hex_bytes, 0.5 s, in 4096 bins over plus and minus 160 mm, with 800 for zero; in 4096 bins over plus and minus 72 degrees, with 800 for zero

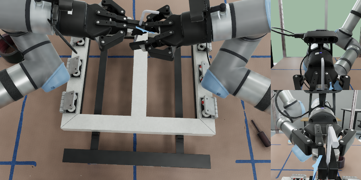R 6 471 310, -95 32 0, 0 0 100, 35. L 12 428 310, 98 21 0, 0 0 -100, 5. Camera 798, 1 94 35, 100 -1 0

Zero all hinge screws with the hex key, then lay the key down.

8037FF805800800800FFA8018008007FF7FB7FFFFF
